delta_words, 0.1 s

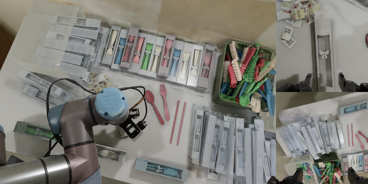R 310 456 -79, 18 90 41, -89 -3 46, 87. L -65 791 110, 0 100 0, 98 0 22, 55. Camera 856, 0 96 27, 100 0 0

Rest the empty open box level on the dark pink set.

R right 0 L left 2 down 9 away 4 ccw 3
